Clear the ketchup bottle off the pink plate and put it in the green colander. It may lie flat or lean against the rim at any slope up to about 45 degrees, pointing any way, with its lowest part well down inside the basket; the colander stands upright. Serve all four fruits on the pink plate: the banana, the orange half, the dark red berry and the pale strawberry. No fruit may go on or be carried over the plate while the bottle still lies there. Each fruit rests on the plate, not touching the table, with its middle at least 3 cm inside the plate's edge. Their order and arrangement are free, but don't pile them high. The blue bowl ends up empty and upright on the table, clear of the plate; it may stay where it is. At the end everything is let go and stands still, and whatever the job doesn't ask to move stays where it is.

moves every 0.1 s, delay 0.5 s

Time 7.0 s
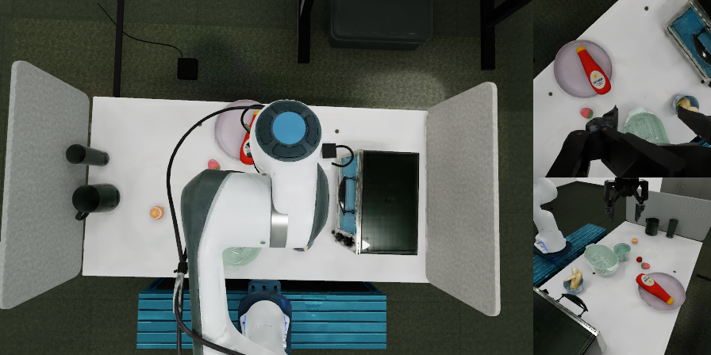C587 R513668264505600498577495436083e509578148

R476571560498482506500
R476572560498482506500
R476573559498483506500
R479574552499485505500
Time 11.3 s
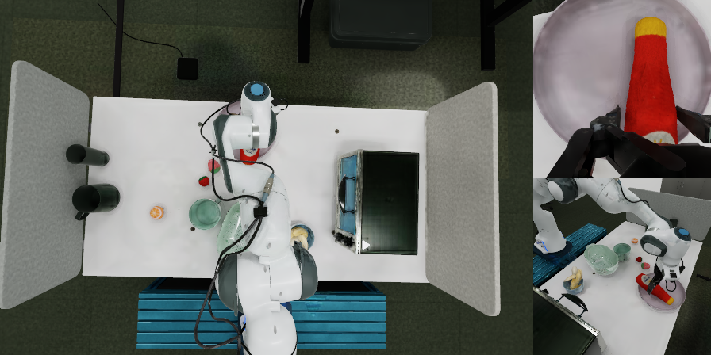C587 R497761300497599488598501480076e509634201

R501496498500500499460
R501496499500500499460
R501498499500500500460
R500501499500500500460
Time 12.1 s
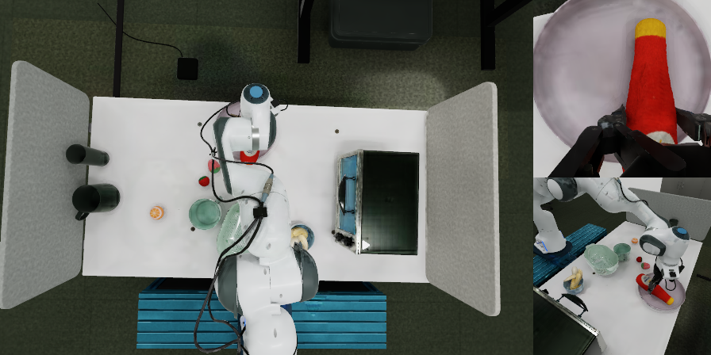C587 R497760300498599490598500481055e509632200

R500503500
R500503500
R500503500
R500503500
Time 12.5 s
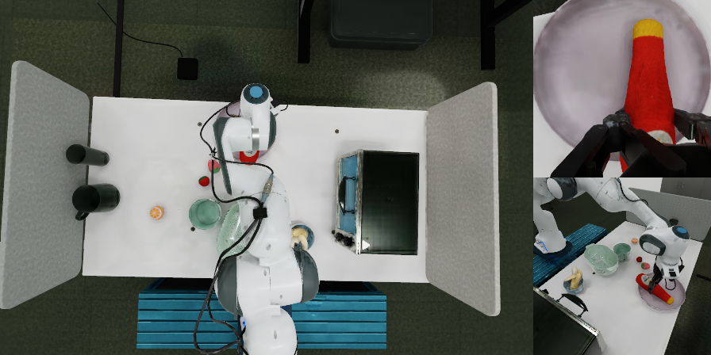C587 R497760299498599490598500481053e508631200

R500490500
R500477500
R500456493
R499436485499501500490
R496426462499502499490
R493423441498503499490
R491432420498505499490
R489441409499506499490
R486449404500507500490
R484453403500507500490
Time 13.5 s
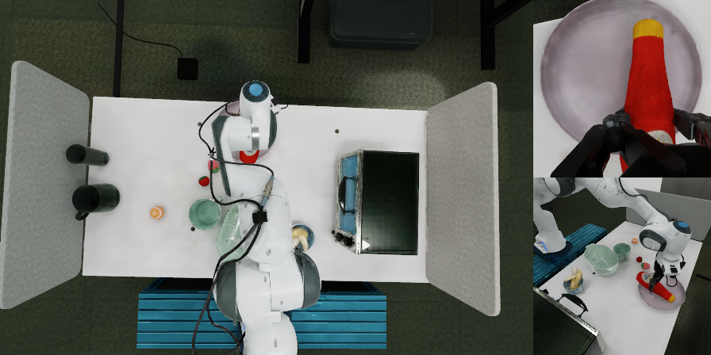C587 R497751299498600491598500482053e508623196

R484455404501508500490
R484454408502508500490
R484454410502508500490
R484453412502507500490
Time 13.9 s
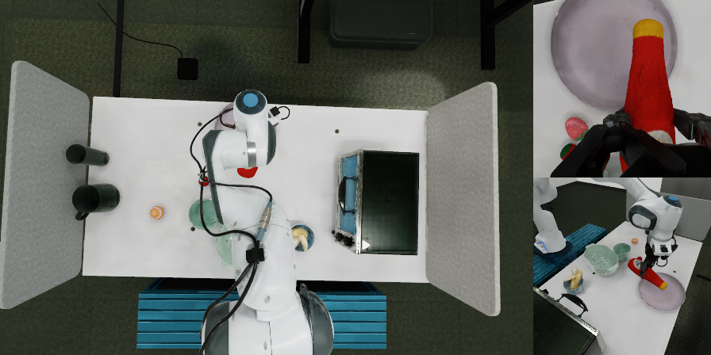C587 R496734279501599489598497480053e508601182

R484453414503507500490
R484453415503507500490
R485459414503508500490
R485466411503508500490
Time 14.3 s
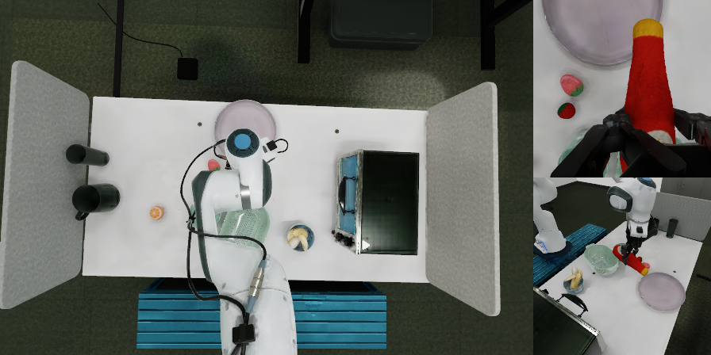C587 R494724252502599487597495475053e507585161

R487496424503507500490
R489524437503506499490
R491552462503505500490
R492570483502504500490
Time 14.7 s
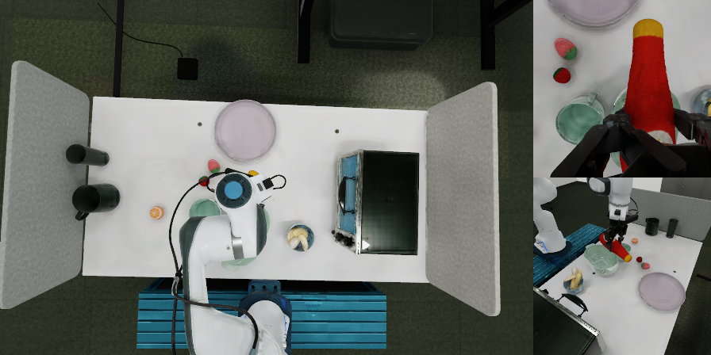C587 R491714227502599488596495471053e506576137

R492568497501503501490
R490563506499503502490
R489555510498503502490
R489548511499503501490
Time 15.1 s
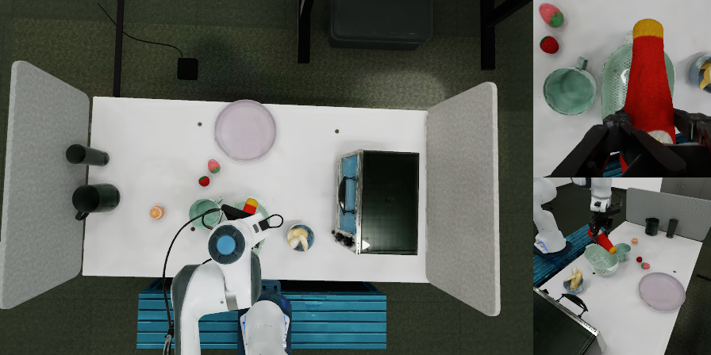C587 R489719205503599490594494467053e505574121

R491541512499503501490
R492536513
R494528512
R495522511
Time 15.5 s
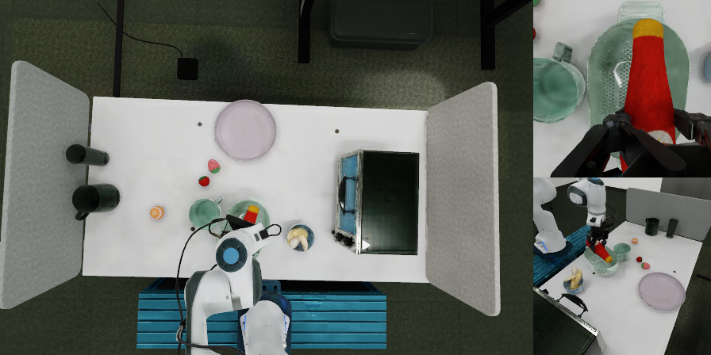C587 R489739201503600491594494467053e504575132

R496513512
R497506513
R497501514
R497499515
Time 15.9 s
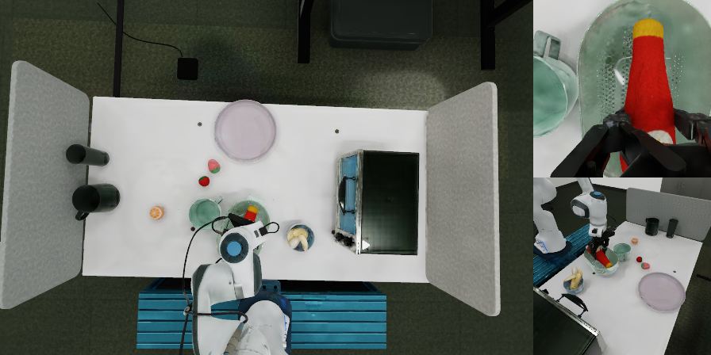C587 R488751200502599490594495466053e504578146

R497499515
R497499515
R497499512
R498501507
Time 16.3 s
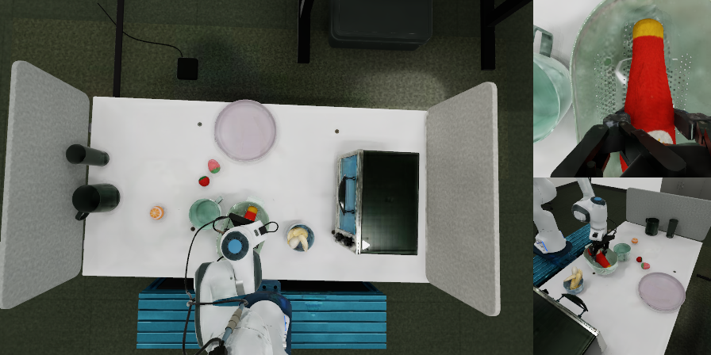C587 R488754199502599489594495466053e503579152

R498501502
hold
hold
R499499498
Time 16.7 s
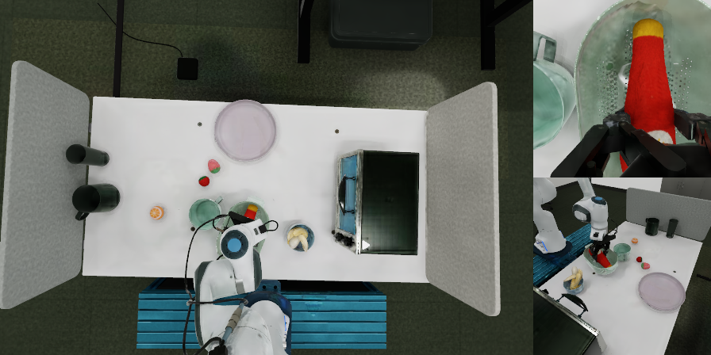C587 R488754202502600490594495465053e503580152

R500498498
R500498498
R500498499
R500498499
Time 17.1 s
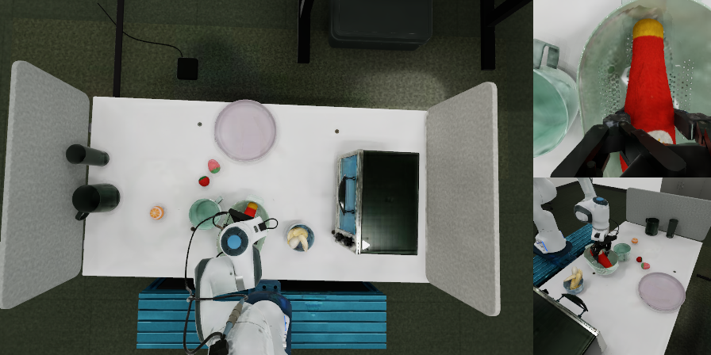C587 R488754203501599490593495464053e503580154

hold
hold
hold
hold
hold
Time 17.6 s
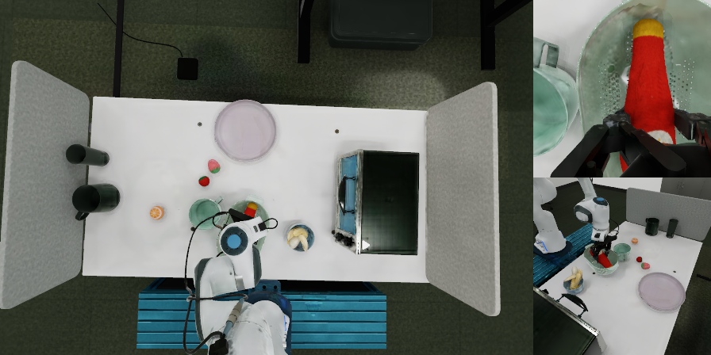C587 R487754203501599490593495464053e503580154

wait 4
R500498500501500500528
R500498500501500500528
R500499499500500500528
R500499499500500500525
R501500498500500500510
hold
R500501498
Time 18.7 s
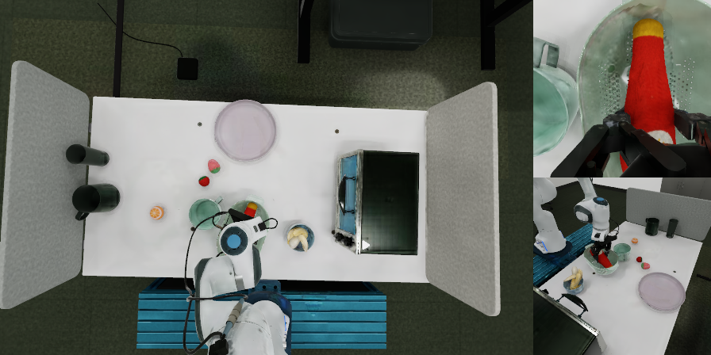C587 R487754203501599490593495464057e503580153

R500501498
hold
hold
hold
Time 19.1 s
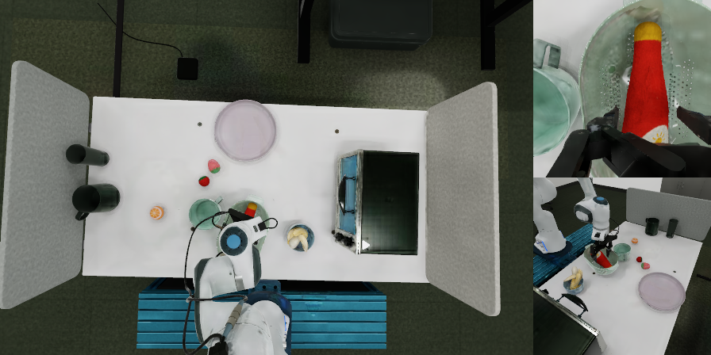C587 R487754203502599490593495464081e503580153

hold
R499487503
R499473504
R499454504
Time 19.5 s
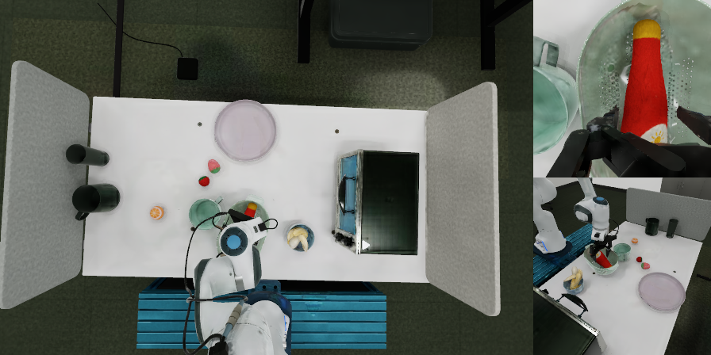C587 R488754203502599490593495465081e503580153

R498439505
R475441509
R452449513502499501500
R428470516503499502500
R413489516
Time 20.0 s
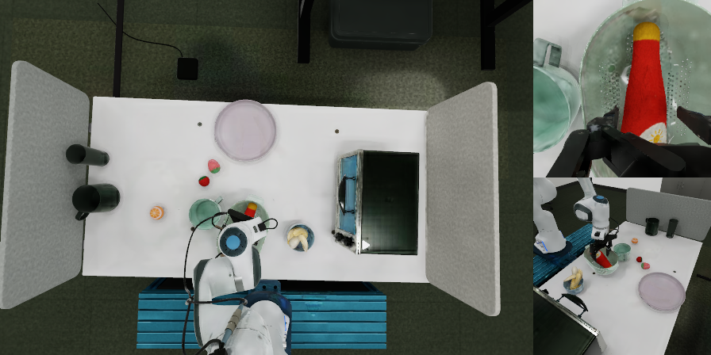C587 R488750203502599489593494464081e503578147

R406503516500500502500
R405512517499501503500
R405518521499501503500
R405522524
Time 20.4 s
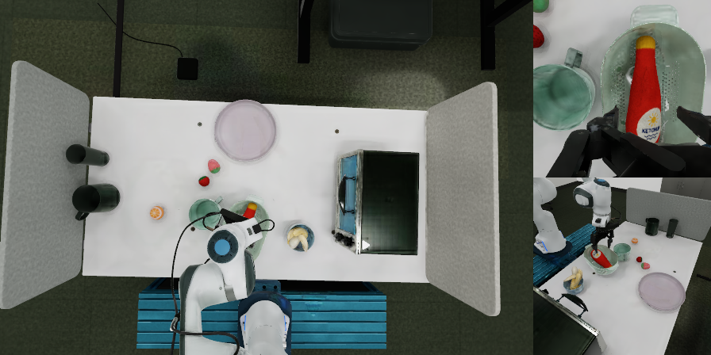C587 R480733207503600493593495465081e502575134

R404524526499500502500
R403524527
R402526526499500502500
R403527525499500502500
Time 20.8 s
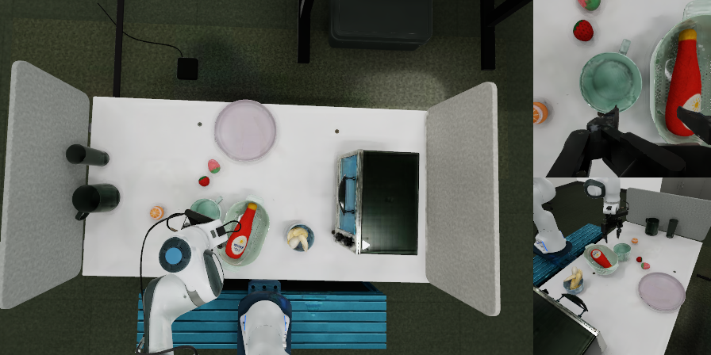C587 R454731209503600497593497464081e498576137

R411534523
R419540523499501500500
R442545520
R461549516
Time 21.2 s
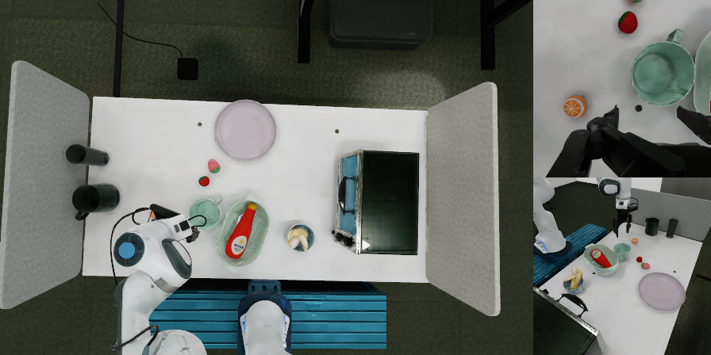C587 R428733215501600500594499465081e492581150

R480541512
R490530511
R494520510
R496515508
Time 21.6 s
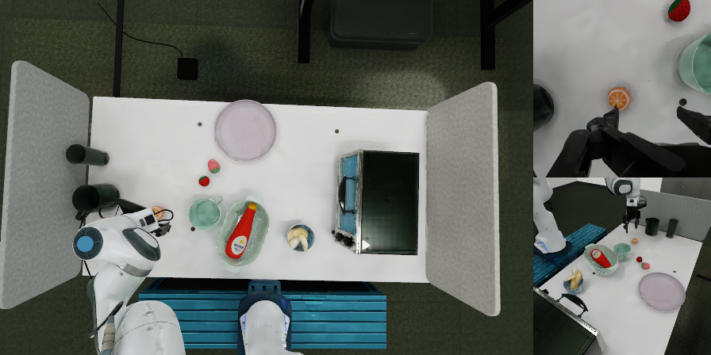C587 R404737219499600502594502465081e483589162

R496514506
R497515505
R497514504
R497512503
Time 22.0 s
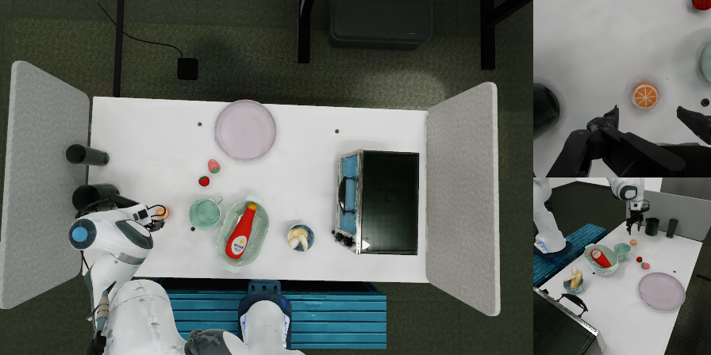C587 R400744221499600500593501464081e478595167

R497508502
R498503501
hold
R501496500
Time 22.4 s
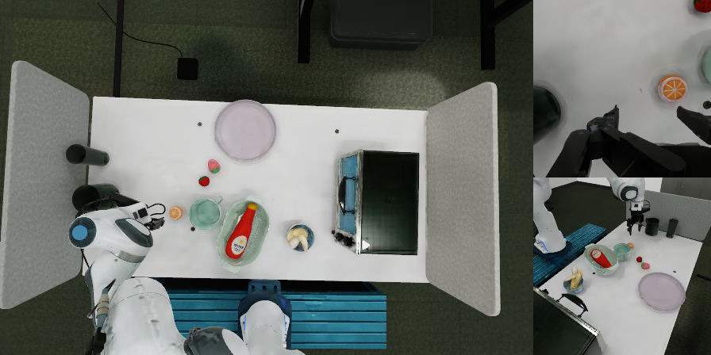C587 R400746222500600500593500464081e477596168

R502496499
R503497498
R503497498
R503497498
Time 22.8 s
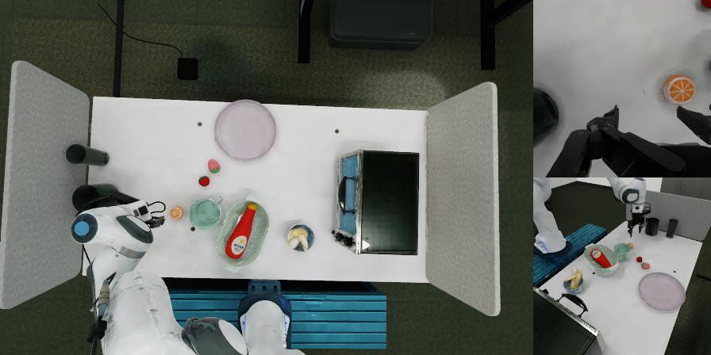C587 R398749223500600500593500464081e476598170

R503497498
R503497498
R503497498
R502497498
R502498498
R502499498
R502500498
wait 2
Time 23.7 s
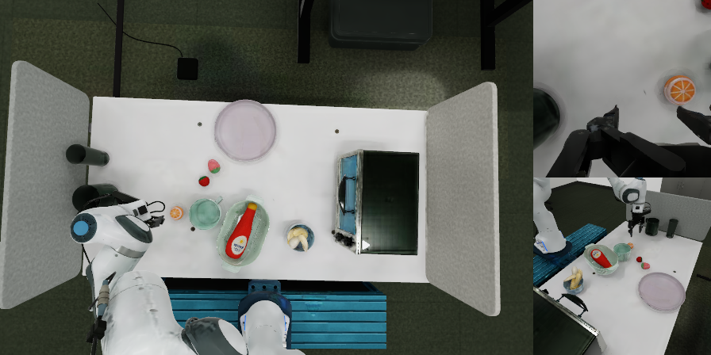C587 R398748223500600500593500464081e476598170

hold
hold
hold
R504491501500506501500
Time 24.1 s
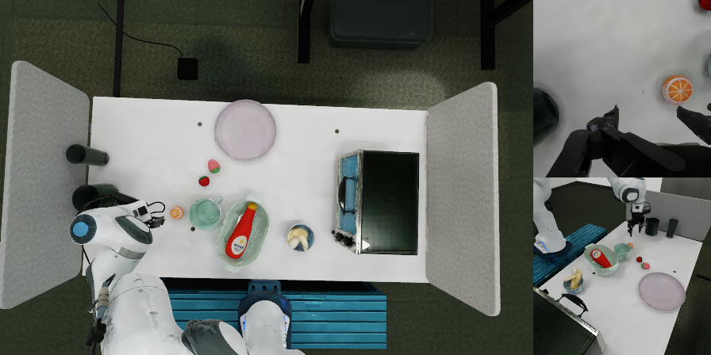C587 R399748222501600500593499464081e476598169

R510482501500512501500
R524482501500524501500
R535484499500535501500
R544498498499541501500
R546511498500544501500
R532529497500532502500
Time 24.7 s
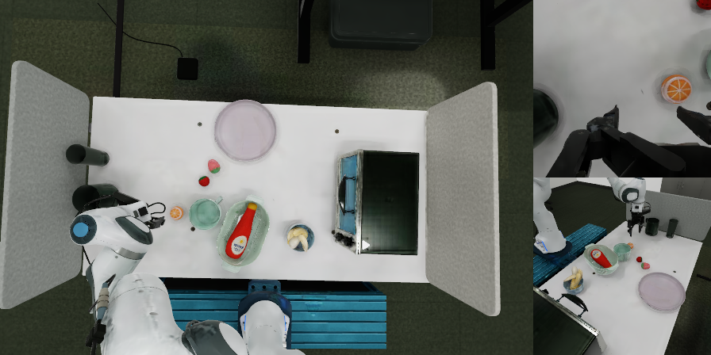C587 R400746223501600500592499460081e477596168

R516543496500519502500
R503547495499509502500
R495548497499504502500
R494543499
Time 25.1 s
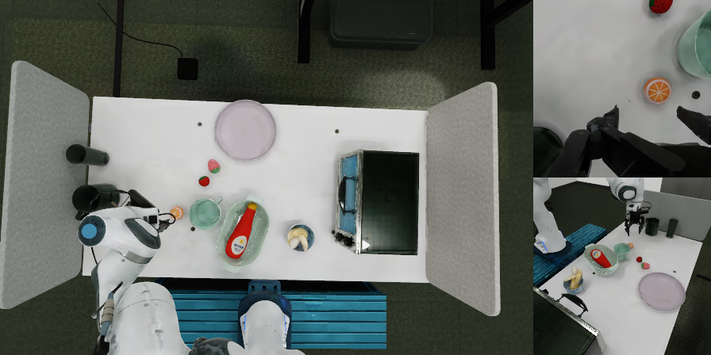C587 R411744223502600500570499429081e480593165

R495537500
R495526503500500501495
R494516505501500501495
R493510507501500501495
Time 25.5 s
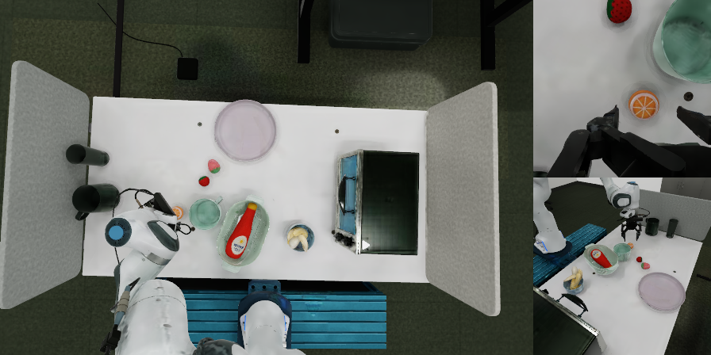C587 R418754221501600500558499419081e479594166

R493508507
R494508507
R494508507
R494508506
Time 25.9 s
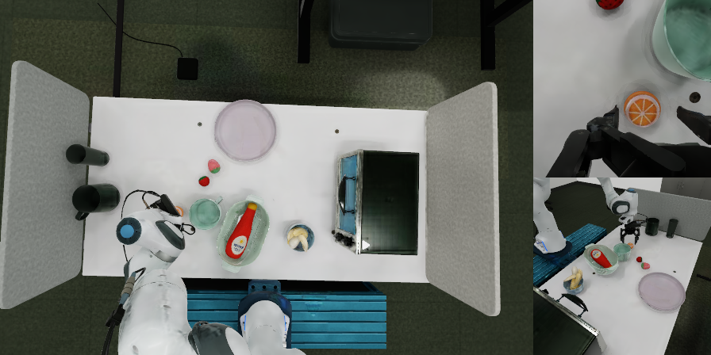C587 R418761220501600499558499418077e477597169

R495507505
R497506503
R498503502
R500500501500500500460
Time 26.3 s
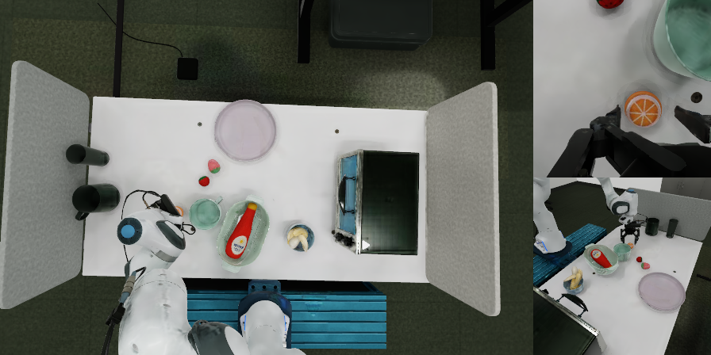C587 R418761220500600500558500418076e476598170

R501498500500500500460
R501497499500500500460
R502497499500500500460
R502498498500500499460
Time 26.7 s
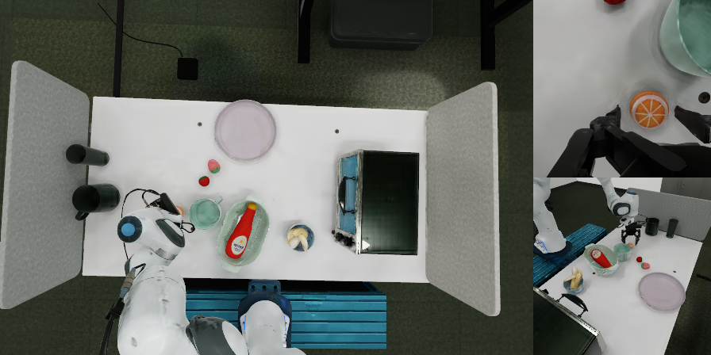C587 R417764221500600500558500418076e475599171

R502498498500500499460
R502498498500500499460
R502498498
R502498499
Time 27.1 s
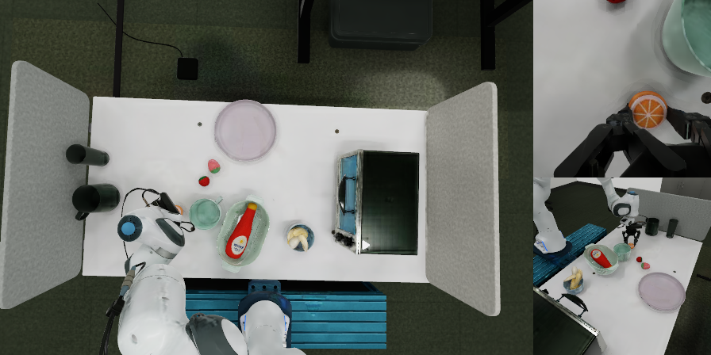C587 R416764222500600500558500418047e475600171

R502498499
R502497499
R502484499
R502471499
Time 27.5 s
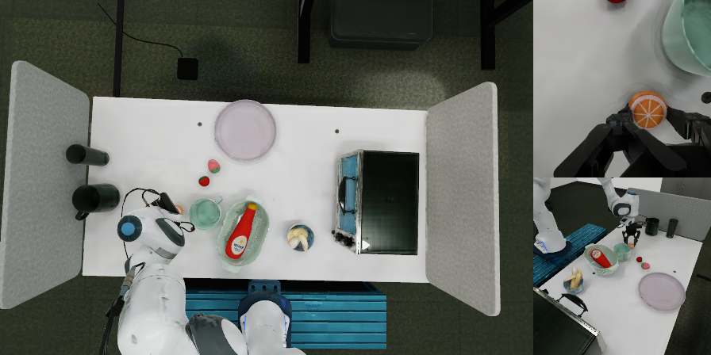C587 R416764222500600500558500418047e475599171

R504449502
R505431503
R516426516
R527429527
R541453543498499503490
R548477555498498503490
R548499562497498503490
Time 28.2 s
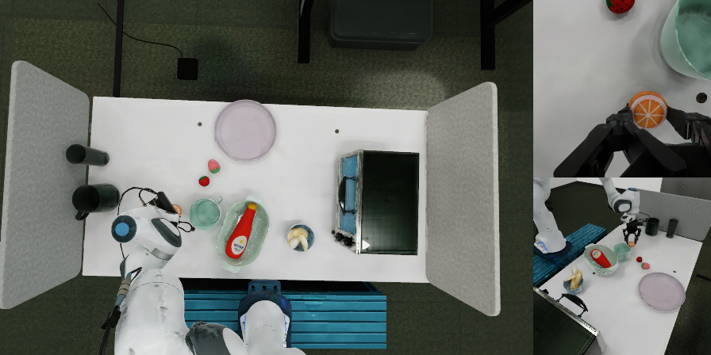C587 R417754224502600501557500418047e478595167

R545512566497498503490
R540519569496498503490
R537523571496498503490
R535524573497498504490
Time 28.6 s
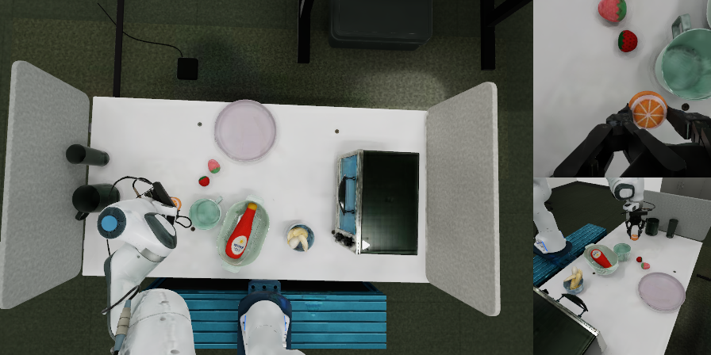C587 R427735236503600503556501417047e486588162

R535524575497498504490
R536524576497498504490
R536523576497498504490
R536525577498498505490
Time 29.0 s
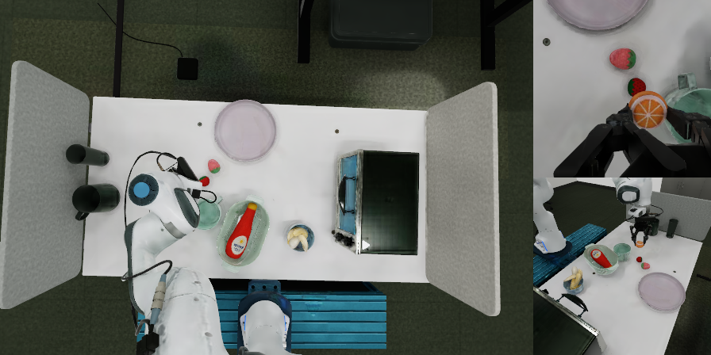C587 R445736255504600502556500417047e491591168

R535527577498498505490
R529538568498498505490
R522548558498498505490
R508553538498498505490
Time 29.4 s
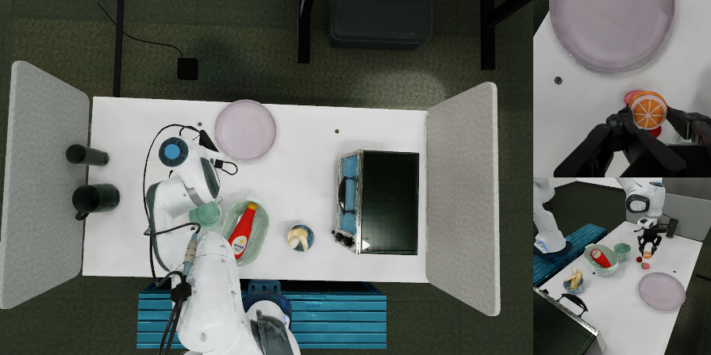C587 R461739276504600502556499417047e495600180

R498554521498498505490
R492545509498498505490
R491534503499498505490
R491521504500498505490
